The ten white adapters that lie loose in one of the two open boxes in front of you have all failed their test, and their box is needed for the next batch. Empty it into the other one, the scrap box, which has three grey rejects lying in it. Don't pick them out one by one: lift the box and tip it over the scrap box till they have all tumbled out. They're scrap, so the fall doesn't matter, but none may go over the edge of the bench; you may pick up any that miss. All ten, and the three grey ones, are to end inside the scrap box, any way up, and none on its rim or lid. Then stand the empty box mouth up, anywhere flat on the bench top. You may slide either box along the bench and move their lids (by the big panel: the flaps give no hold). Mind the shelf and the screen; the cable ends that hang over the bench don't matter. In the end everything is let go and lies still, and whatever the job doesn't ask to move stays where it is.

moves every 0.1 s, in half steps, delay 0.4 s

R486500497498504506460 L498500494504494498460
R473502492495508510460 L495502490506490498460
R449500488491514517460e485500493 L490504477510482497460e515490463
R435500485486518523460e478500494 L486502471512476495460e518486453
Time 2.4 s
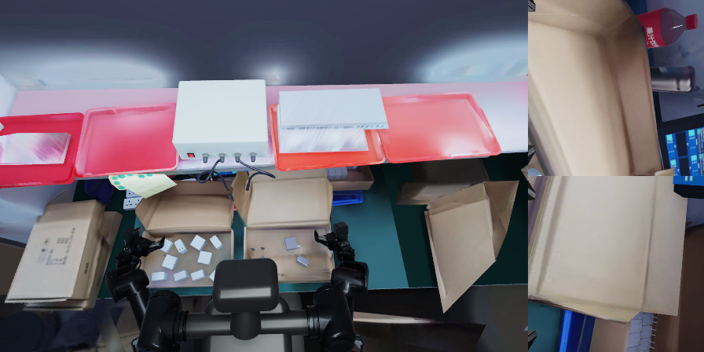C566 R573815332477558578596501528107e563774208 L383818326528558577594498466107e418777214

R431500481486518521461 L483512459508476495468
R429498482486518523474 L483510461510474495480
R425498484484518523489e480504504 L477508458505474492493e521484460
R433496487482518519500 L474508454499476492500e499478456
R435498483481514517500 L473512456484490495500
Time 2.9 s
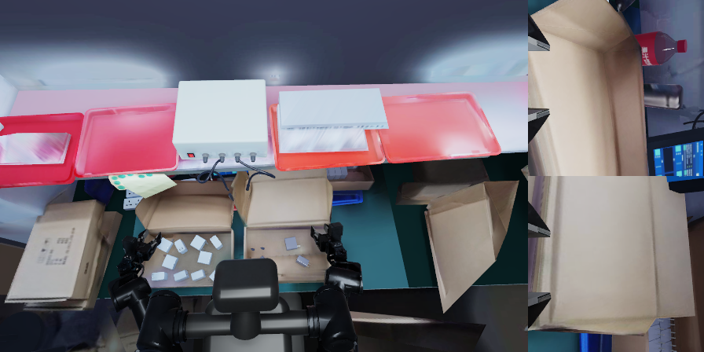C566 R561816328479563575598517513038e559774208 L380818321517549585598498482042e422776208

R435496485481512515500 L477512464474498494500
R435498485477510512500 L475500482474504498500e425474486
R435500485475510510500 L483498489474508498500e412470491
R437500485471506506500 L487504489470512500500
R435502483466502503500 L491504493472512500500
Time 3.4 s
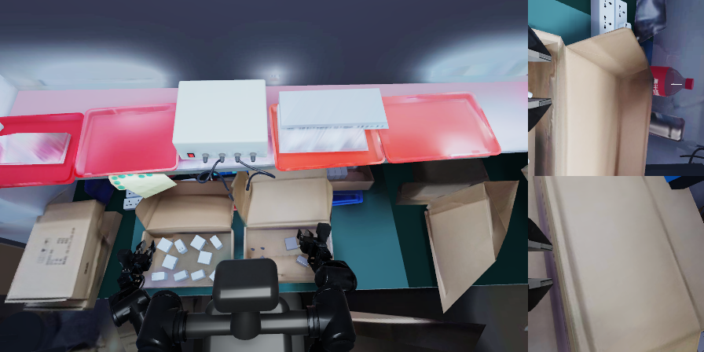C566 R543817323479572566593535492027e553776211 L374821311507555583600490498035e422772201

R440500491466496499500 L492500499474512500500
R440500493466490495500e500518578 L494500500474512500500
R446498496469488492500e540512579 L494498500474512500500
R450500494469484490500 L494500500474510500500
R456504493469480486500 L492502499474510500500
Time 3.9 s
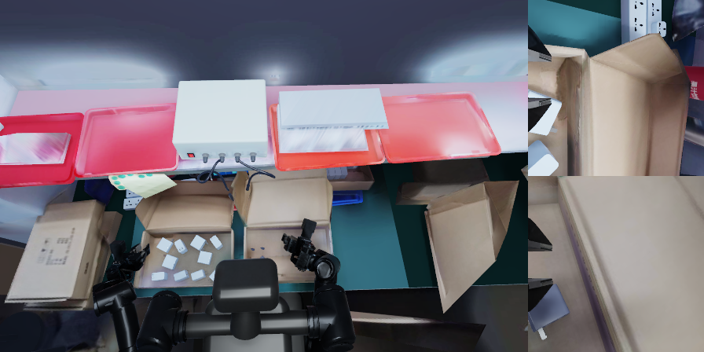C566 R527817316478588543591534477027e557779223 L370822308514574566599487493035e404766203

R471514484468474477500e692412690 L494502500472510500500
R477518484470472474500e611404693 L492502499472508502500
R474510496474474476500 L494500500474508504500
R459504505477476482500 L494502498472508504500
R449504506477478484500 L494502498472506504500
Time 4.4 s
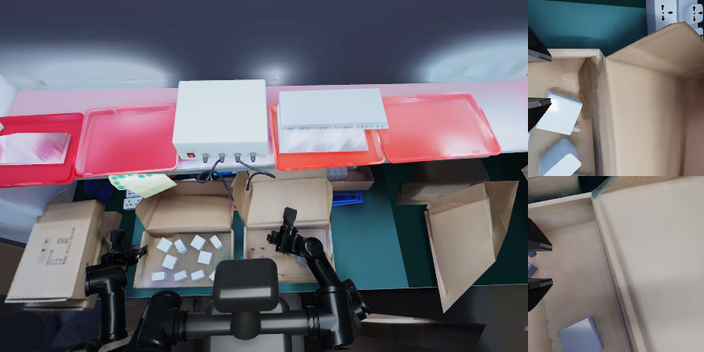C566 R511817313479597511595523480027e576774250 L369822307519588544598484488035e389761213

R440504501479480486500e437452611 L492502497472504504500
R436506501483484489500e427460591 L494502496472504504500
R436508499485488491500 L492502493471502506500
R434510497487490493500 L492502493473502508500
R431510491486492495500 L493502491473500510500
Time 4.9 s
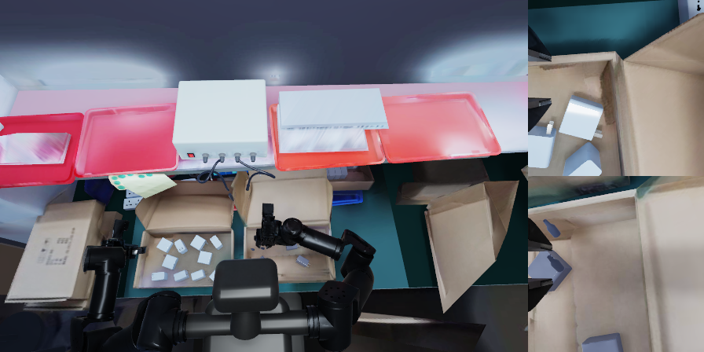C566 R500820309494598482600505496027e580760284 L367823305518597519598484487035e377753226

R431510489488494497500e423484534 L481498488473496514500
R439510491492496497500e434480529 L479498486475494514500e472432570
R450510494494498498500 L479496490479494514500e485450557
R460508495 L482496495485496513500
R476504496 L490498499492498505500
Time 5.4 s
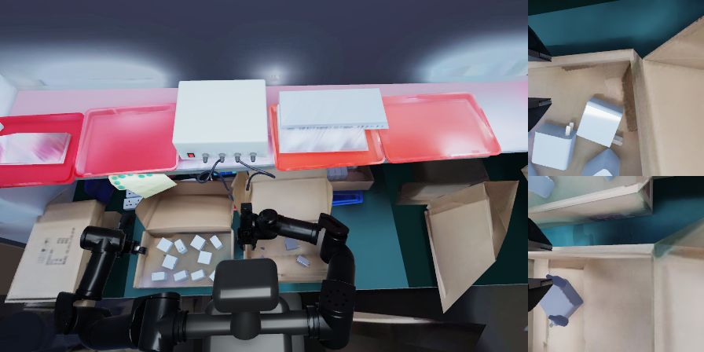C566 R482823306501595468600501504027e562756297 L367825302513599494599487491035e369742241

R480504496498498500500e478474520 L494498498494496504500
R478506496e474470522 L494500494494496506500
R486504505500498498500 L492500493493498508500
R486502501 L494500496496498506500
R486502499 L494500498496498504500
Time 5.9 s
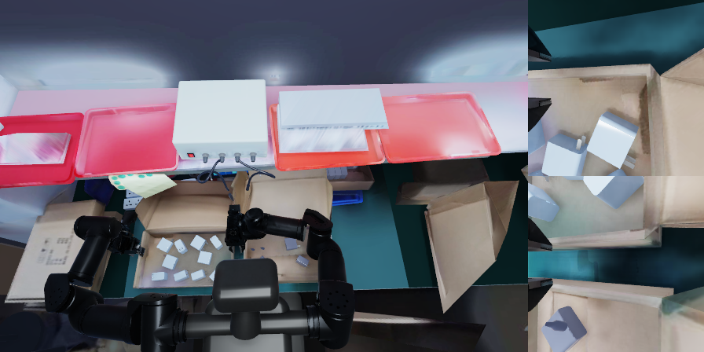C566 R473825304501593463600501504027e550753300 L364824300506598482600494496035e367734252

R486502497 L496500496496498504500
R486502497498502500500e485488507 L496500496496498504500
R488504497e485488507 L496500496496498504500
R492502501 L496500496
R496502500
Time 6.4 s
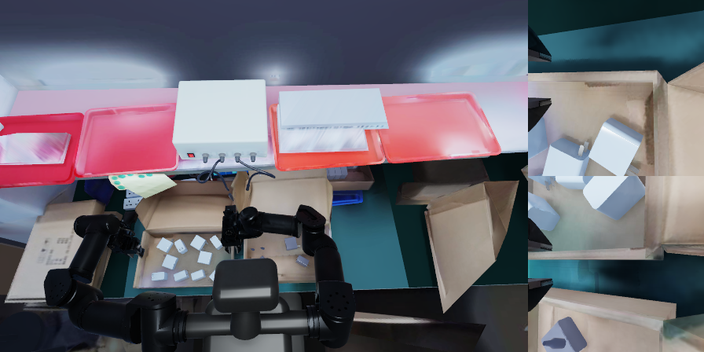C566 R469825304502593464600500505027e546750302 L363825299502598478600498498035e367732255

hold
hold
hold
R500518498 L498518498
R500536494 L496536498500498500500
